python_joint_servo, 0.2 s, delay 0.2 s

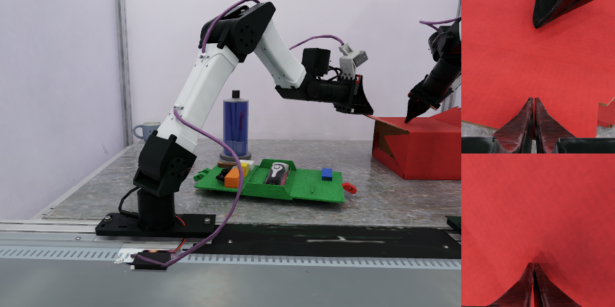R joints -5 93 67 -23 -4 45, 420 -302 142, 66 3 -75, -55 -66 -51, 0. L joints -43 126 88 31 32 4, 393 -179 168, 26 -96 -11, -97 -26 0, 0. Camera -551 157 300, 96 4 -26, 4 -100 0
right.servo_j([-0.092, 1.617, 1.166, -0.405, -0.078, 0.788])
right.gripper.move(0.000)
left.servo_j([-0.750, 2.199, 1.529, 0.546, 0.550, 0.073])
left.gripper.move(0.000)

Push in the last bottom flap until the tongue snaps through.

right.servo_j([-0.095, 1.646, 1.141, -0.439, -0.055, 0.766])
left.servo_j([-0.750, 2.272, 1.453, 0.697, 0.541, 0.069])
